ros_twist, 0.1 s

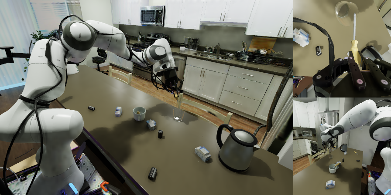R 657 -89 215, -7 -50 -86, 65 -68 35, 16. Camera -17 -497 628, 62 61 -49, 71 -71 2

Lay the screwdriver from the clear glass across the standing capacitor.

twist: {linear: {x: -0.042, y: 0.024, z: -0.038}, angular: {x: 0.30, y: -0.02, z: 1.24}}
gripper: {position: 0.000}
